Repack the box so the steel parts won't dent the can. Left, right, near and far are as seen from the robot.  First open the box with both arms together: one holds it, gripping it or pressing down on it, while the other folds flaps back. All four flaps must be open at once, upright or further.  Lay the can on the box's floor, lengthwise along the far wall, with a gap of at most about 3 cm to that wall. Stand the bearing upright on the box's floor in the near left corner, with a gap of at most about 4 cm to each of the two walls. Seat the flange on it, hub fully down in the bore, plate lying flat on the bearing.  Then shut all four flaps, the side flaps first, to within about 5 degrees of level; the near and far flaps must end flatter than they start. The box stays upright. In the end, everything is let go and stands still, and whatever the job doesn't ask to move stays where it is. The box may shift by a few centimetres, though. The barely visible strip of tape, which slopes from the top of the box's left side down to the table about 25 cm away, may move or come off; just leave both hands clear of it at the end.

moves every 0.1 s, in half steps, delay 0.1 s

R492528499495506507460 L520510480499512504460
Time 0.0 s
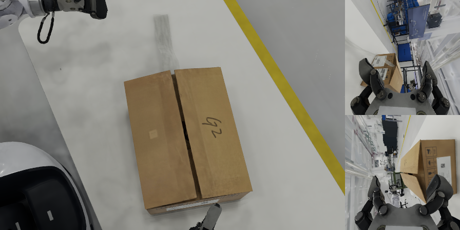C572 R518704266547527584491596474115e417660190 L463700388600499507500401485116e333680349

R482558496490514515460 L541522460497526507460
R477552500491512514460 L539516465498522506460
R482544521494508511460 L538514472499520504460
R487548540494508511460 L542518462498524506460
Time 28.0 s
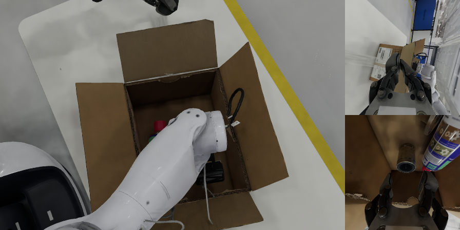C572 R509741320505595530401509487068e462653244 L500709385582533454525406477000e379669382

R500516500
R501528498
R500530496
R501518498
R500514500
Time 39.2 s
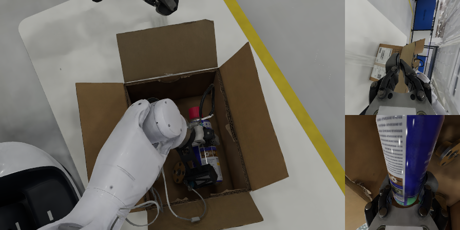C572 R519748312553585505416553487069e456658245 L500709385582533454525406477000e379669382

R515518506
R511524506
R507524503
R507516505
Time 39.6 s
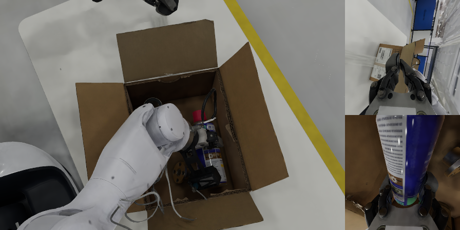C572 R521753312554584505417554486069e455657250 L500709385582533454525406477000e379669382

R506512507
R507506505
R507506505
R507506505
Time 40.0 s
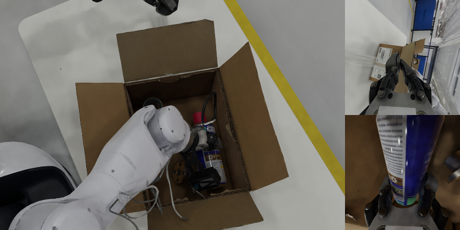C572 R522757312554584505417554486069e454656254 L500709385582533454525406477000e379669382

R504508506
R505508504
R503502503
R505496504
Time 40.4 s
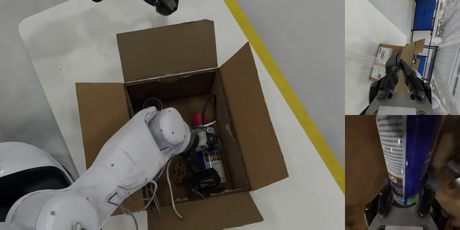C572 R521759312554584505417554486069e453656258 L500709385582533454525406477000e379669382

R503494503
R503494503
R503496503
R503498503
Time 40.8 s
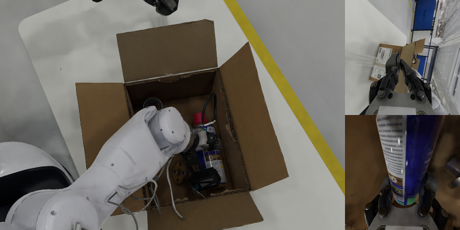C572 R522759312555584505417555486069e453656258 L500709385582533454525406477000e379669382

R503498503
R503496503
R501498503
hold
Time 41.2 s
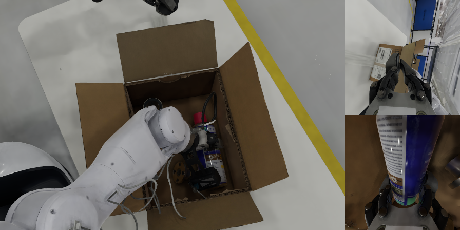C572 R522758312555583505418555486069e453655258 L500709385582533454525406477000e379669382

hold
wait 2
R500500500500500500514
R500500500500500500507
R500500500500500500505
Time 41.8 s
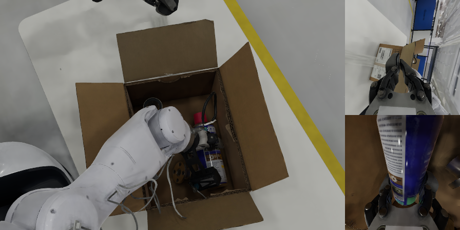C572 R522758313555583505418555486076e453655258 L500709385582533454525406477000e379669382

hold
hold
hold
R484476498
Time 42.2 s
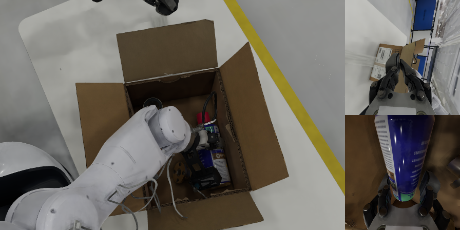C572 R522758313555583505418555486076e453656257 L500709385582533454525406477000e379669382

R467452496
R469440497499492502500
R479436494496486505500
R485460494492478504500
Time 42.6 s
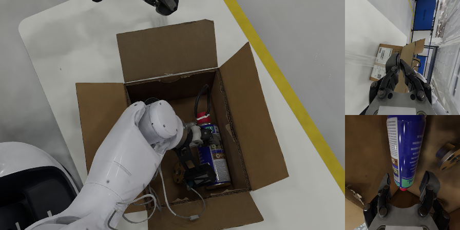C572 R517746312553584505418553481076e456658244 L500709385582533454525406477000e379669382

R484488492489470502500
R481502489484466503500
R483502489484466503500
R485502490486466503500
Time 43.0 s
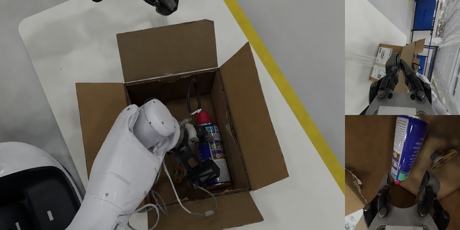C572 R513745310550586509424548457076e459657237 L500709385582533454525406477000e379669382

R483502487486466503500
R484500486484466503500
R484500486483466504500
R485500484485466505500
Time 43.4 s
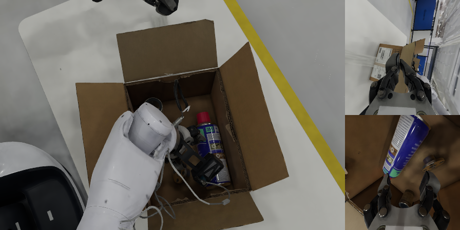C572 R508746307544589511436539434076e462654234 L500709385582533454525406477000e379669382

R485498482485466505500
R485498477483466504500
R485498477483466504500
R486498475483468504500
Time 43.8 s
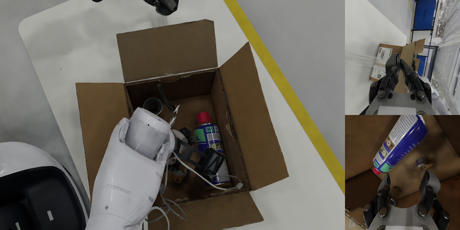C572 R504746303537592511454528416076e466650231 L500709385582533454525406477000e379669382

R486498475483468504500
R493498485490480503500
R494498487491484501500e528466506
R491498484489480502500e531460509
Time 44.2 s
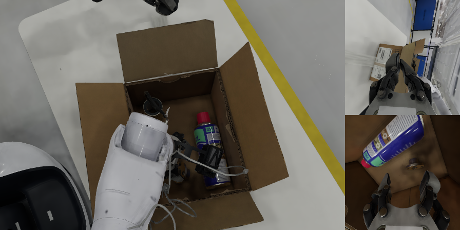C572 R502746300533594509467521408076e469646230 L500709385582533454525406477000e379669382

R496494483489478502500
R500496489493488502500
R497498490495490502500
R493500489493486502500e519468513
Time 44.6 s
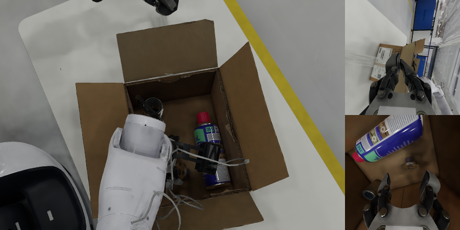C572 R500745297530595507478514404076e474640231 L500709385582533454525406477000e379669382

R492498486491484501500e523462517
R496496488491482501500
R498498495495488502500
hold
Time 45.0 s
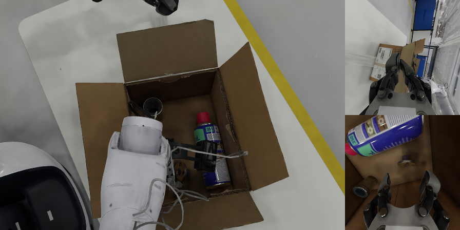C572 R499745295528596505489508401076e477635233 L500709385582533454525406477000e379669382

hold
hold
hold
R505522498
R509540499
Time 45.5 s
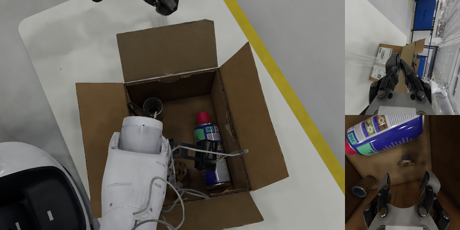C572 R500746295528596505489509401076e476635234 L500709385582533454525406477000e379669382

R504534495
R503530497
R506530500e496502528
R504528500e496500528
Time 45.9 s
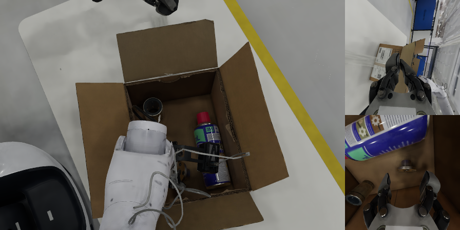C572 R501754295527596505489509401076e475638238 L500709385582533454525406477000e379669382

R511518500
R508516501
R503516499
R500516500
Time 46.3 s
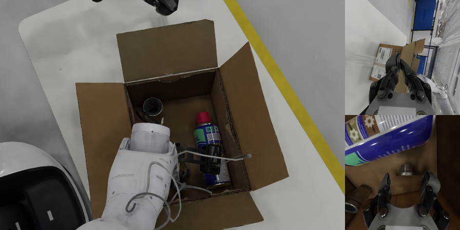C572 R503757295528596505489508401076e474638242 L500709385582533454525406477000e379669382

R502516501
R500514500
R499510497500498500460
R498506499500498500460
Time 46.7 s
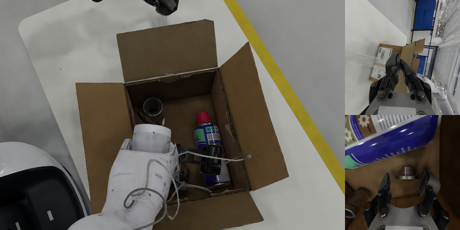C572 R503759295528596505490508401064e473639244 L500709385582533454525406477000e379669382

R498504499500500500460e501494509
R498504499500500500460e501494509
R498504499500498500460
R496504499500500500460
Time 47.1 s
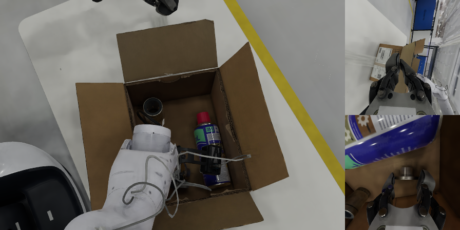C572 R503759295528596505490508401058e473639244 L500709385582533454525406477000e379669382

R496504499
R496504499
R496504499
R496504499
R496478500504508506490
R494454504508516512490
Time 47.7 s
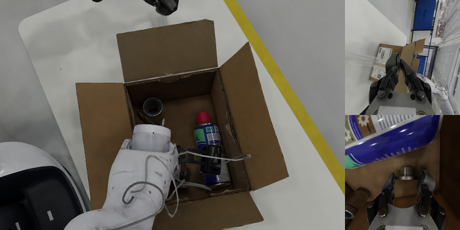C572 R502758295526596505488508401058e474638244 L500709385582533454525406477000e379669382

R498450523512524515490
R494460538513528518490
R485468546515528518490
R490470545515530518490
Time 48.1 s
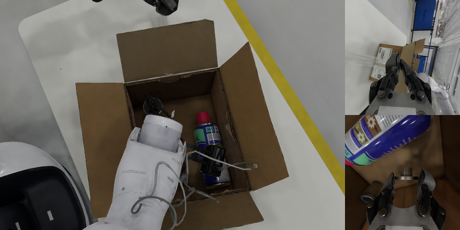C572 R499750301515598509468514406058e476636240 L500709385582533454525406477000e379669382

R487472542515530518490
R487474542515530518490
R484474543514530520490e502494507
R484474543514530520490e504492508
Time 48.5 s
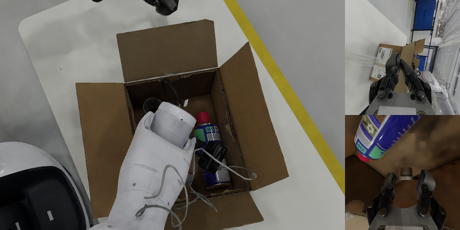C572 R496745309505599516448516416058e476636240 L500709385582533454525406477000e379669382

R490474545513528518490
R487478546515530518490
R482484549515530518490
R478488547514530520490
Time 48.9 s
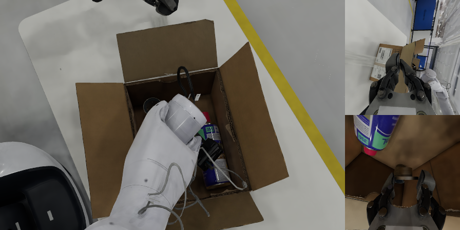C572 R492740319495596527427515433058e475637242 L500709385582533454525406477000e379669382

R477492549514530520490
R477494549514530520490
R477498545513526518490
R482500538512522515490
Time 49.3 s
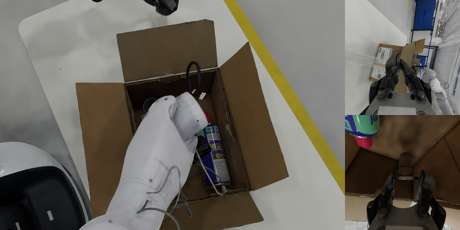C572 R488738330489592538413509451058e473640243 L500709385582533454525406477000e379669382

R484500530508518514490
R491500518504510508490
R494498517504508506490
R494498517506510507490
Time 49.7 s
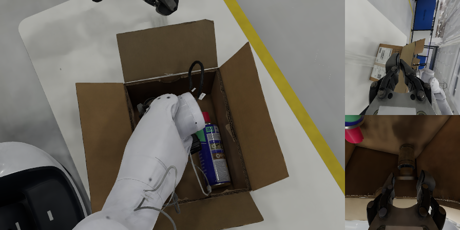C572 R486738334486589543409505460058e471642245 L500709385582533454525406477000e379669382

R492498516506510507490
R490500515504510506490
R492500516504510506490
R492498516504508506490
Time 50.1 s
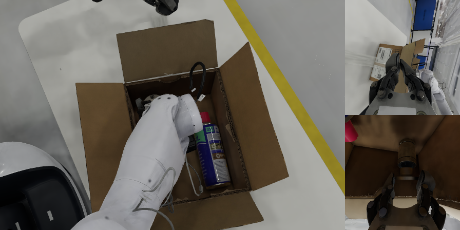C572 R484738337486587547406503466058e470644245 L500709385582533454525406477000e379669382

R495498513504508506490
R497498509
hold
hold
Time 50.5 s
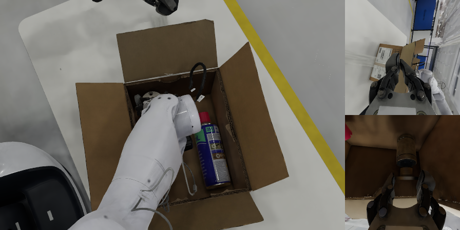C572 R484738339485586548405501469058e469644246 L500709385582533454525406477000e379669382

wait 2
R500504500
R498510499
R499514497
R499514497
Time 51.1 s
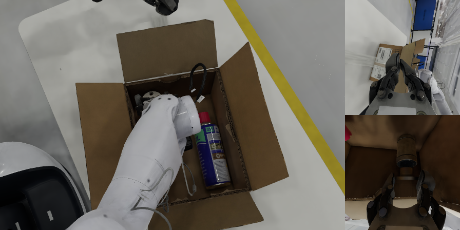C572 R484739339485586549405501470058e469645246 L500709385582533454525406477000e379669382

R499514497
R498514499504498501490
R498514499
R500516496504500501490
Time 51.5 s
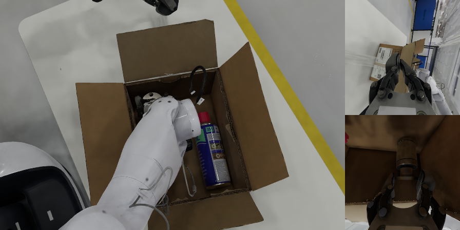C572 R484742339485585550405501469058e467646247 L500709385582533454525406477000e379669382

R496516499506500500490
R497516497
R499514497506500502490
R498510499509500503490
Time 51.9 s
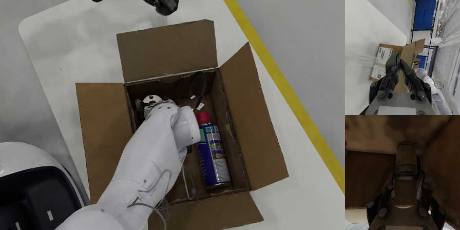C572 R484744339484582555405502469058e466647248 L500709385582533454525406477000e379669382

R500514496509500503490
R497512497510498502490
R500508496
R500506496
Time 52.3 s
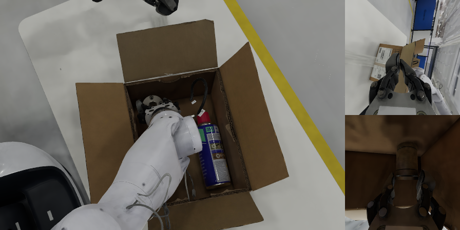C572 R484746339483578560405502469058e465648248 L500709385582533454525406477000e379669382

R500504496
R500504496
R500504496
R500504496
R500504496
R500504496
R500504496
R500504496497500501514
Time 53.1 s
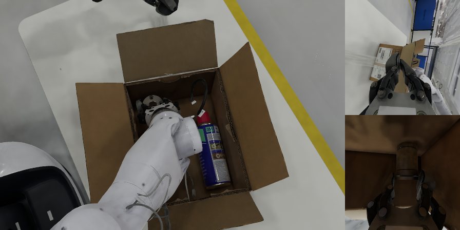C572 R484746339483578560405502469058e465649248 L500709385582533454525406477000e379669382

R500504496497500501509
R499502497500500500507
R499496504
R499498504
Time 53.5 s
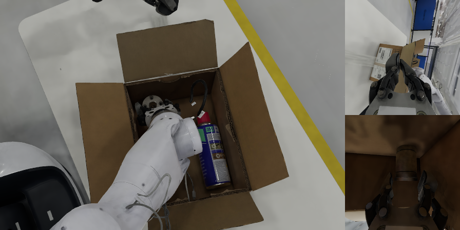C572 R483746338482579559405502469066e465648248 L500709385582533454525406477000e379669382

hold
R505470491
R512444479499500497500
R530428464499502480491
